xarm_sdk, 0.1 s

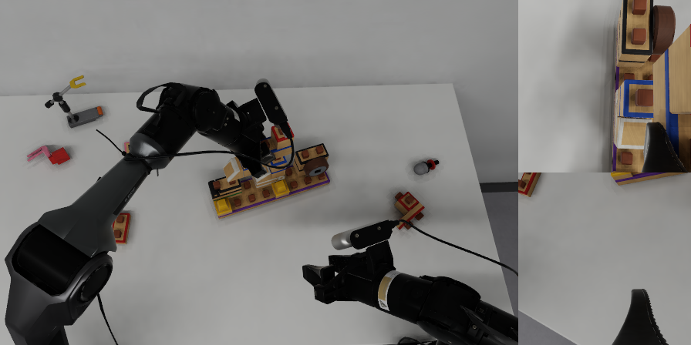R 152 -112 176, 43 54 -72, 34 -84 -43, 49. L 368 -33 182, 13 -49 -86, -95 -30 3, 31. Camera 5 1 853, 43 -3 -90, -6 -100 1
right.set_servo_cartesian([151.5, -112.3, 176.1, -149.2, -32.6, 4.1])
right.set_gripper_position(421)
left.set_servo_cartesian([368.4, -33.1, 181.6, 178.2, -30.3, -71.7])
left.set_gripper_position(266)

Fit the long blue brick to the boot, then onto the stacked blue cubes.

right.set_servo_cartesian([153.5, -108.6, 181.7, -147.9, -33.2, 3.0])
right.set_gripper_position(423)
left.set_servo_cartesian([376.0, -30.6, 167.1, 181.0, -30.4, -75.0])
left.set_gripper_position(165)
